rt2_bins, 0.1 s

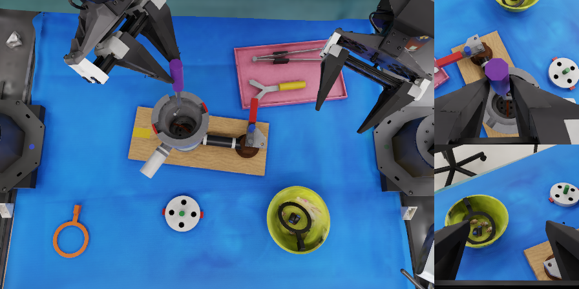R 13 -199 247, -81 46 -38, 50 87 -1, 66. L 43 57 316, -38 -61 -69, -86 51 3, 16. Camera -129 7 668, 21 -3 -98, 1 -100 3

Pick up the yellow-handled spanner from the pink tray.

0 128 128 128 128 128 128 0 133 121 131 134 135 139 255
